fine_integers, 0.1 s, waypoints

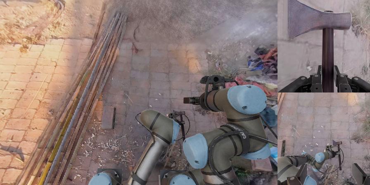R 367 -259 782, 46 1 -89, -2 -100 -2, 87. L 481 -396 94, 23 -67 -70, -6 -73 68, 26. Camera 66 9 1353, 52 2 -86, 2 -100 -1
36715,-25859,78193,-30377,304,-7373,8732,48073,-39583,9394,23734,435,3080,2593

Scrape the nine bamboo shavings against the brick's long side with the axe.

36716,-25859,78196,-30376,305,-7374,8733,48180,-37220,7087,23762,525,3089,24
